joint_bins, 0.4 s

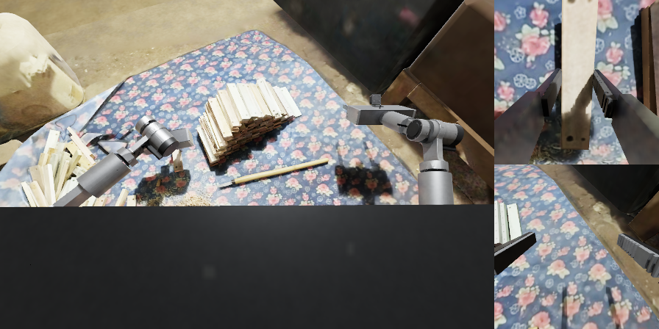R joints 113 -78 -85 -76 15 53 -9, 653 -399 168, 73 -1 -68, -1 -100 1, 92. L joints -102 -90 133 -78 4 78 -55, 545 261 49, 26 5 -97, 21 -98 0, 31. Torso joints 13. Base. Camera 145 -1 842, 40 -1 -92, -1 -100 0

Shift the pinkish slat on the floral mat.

128 128 128 128 128 128 128 255 127 128 125 131 128 128 123 0 128 128 128 128
